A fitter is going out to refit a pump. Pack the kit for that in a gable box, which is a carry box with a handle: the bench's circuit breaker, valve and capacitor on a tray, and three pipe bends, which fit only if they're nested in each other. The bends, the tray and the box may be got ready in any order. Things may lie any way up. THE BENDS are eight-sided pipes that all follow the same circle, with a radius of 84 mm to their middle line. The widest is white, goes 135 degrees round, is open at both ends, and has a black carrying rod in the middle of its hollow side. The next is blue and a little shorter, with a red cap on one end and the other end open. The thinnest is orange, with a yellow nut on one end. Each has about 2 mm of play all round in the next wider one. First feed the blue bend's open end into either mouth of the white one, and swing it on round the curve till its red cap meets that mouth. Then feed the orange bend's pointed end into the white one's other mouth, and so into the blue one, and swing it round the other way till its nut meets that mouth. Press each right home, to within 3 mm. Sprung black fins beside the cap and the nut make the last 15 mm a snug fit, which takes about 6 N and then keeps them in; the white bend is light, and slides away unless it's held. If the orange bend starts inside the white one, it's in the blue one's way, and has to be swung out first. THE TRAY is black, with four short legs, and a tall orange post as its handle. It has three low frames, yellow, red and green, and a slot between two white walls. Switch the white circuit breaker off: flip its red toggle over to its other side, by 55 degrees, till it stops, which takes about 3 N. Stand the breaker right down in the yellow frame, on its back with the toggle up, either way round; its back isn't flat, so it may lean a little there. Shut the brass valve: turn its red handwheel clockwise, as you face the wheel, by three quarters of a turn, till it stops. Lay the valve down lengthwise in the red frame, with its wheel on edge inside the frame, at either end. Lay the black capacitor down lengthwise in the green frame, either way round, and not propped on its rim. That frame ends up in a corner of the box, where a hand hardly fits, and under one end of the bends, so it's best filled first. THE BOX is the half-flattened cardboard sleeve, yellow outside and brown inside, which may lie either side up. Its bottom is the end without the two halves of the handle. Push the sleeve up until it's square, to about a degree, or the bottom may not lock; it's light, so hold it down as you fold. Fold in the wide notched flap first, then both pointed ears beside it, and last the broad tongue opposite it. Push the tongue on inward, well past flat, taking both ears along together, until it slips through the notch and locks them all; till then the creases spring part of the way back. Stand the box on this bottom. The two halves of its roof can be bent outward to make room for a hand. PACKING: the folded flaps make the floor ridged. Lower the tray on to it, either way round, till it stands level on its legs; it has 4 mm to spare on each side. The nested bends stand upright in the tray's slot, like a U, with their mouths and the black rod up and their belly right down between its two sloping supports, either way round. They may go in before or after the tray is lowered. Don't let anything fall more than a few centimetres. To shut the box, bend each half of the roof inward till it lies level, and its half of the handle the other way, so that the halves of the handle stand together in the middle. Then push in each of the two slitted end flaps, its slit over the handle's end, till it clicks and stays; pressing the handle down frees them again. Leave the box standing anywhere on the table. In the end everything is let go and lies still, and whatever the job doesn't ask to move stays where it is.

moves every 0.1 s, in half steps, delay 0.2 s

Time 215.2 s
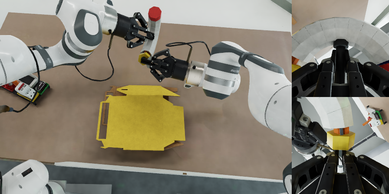C565 R499677373404499529482581444009e593607262 L510675397581557515523446581017e395613291

R528566574496502494500 L496488444489502509490
R536576577493508490500 L508498445489504511490
R544580579493510490500 L518506448488506507490e562482447
R546578581493512490500 L524506450486508505490
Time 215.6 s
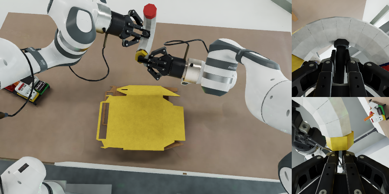C565 R496675372403496523483582445009e592608265 L505670395580557517521446582018e396611284

R548576581493512490500 L524504450486508501490
R548574583493512490500 L526502452484510499490
R543560565493514490500 L529510464486510499490
R538546549493514490500 L534518475490510499490
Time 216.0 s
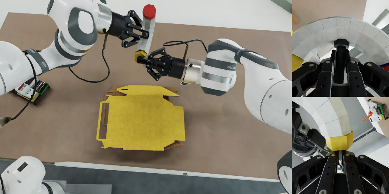C565 R496676372403496522484582445009e592609266 L505671395578559519521446581018e400609281

R533532532493514492500 L537524485492510499490
R525512512493512492500 L536526497494510496490
R517492493496510494500 L535526507494508494490
R508476477496510496500 L529526518495506492490
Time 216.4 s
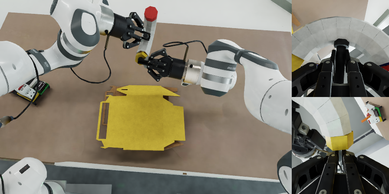C565 R497678372403498524485582444008e592608265 L506674395578560518523446581018e400610283

R517454489484506503500 L520518521496502494490
R531440506471504508500 L511512517
R540440523467502511500 L505504512
R551440536463502511500 L503498508
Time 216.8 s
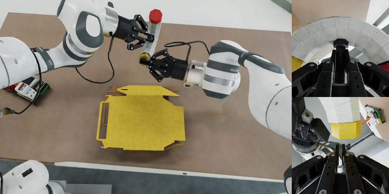C565 R499675371404501528484580443008e594607260 L510677396580558515524446581017e397613290

R556442544461498511500 L502496506
R548448545463496511500 L502498504
R538444551461496511500 L500498504
R530442558457494513500 L500500504
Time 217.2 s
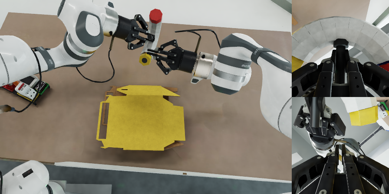C565 R506666375405500530478568430008e596606256 L511678397581557514524446581017e396614292

R520456547465494511500 L500500504
R510458557463494511500 L500500504
R501462570457494511500 L500500504
R497476562465494509500 L500500504
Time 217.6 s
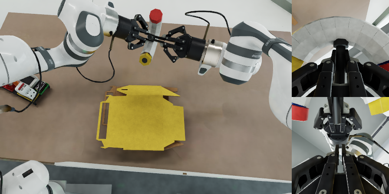C565 R511656382405500531473553420008e597606256 L511677397581557514524446581017e396614292

R490478575463494509500
R482482586459494511500
R484492575464494507500
R484500583468496506500
